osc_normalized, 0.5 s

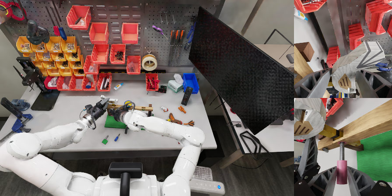R 472 148 165, 53 61 -59, -3 -69 -73, 16. L 535 172 226, 85 -53 -5, -2 -13 99, 34. Camera -81 -61 1046, 62 -2 -78, 0 -100 3

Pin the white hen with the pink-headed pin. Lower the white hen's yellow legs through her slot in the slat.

[0.067, -0.007, 0.004, -0.002, 0.001, 0.001, 1.00, 0.003, -0.001, -0.003, 0.005, -0.001, -0.002, 1.00]
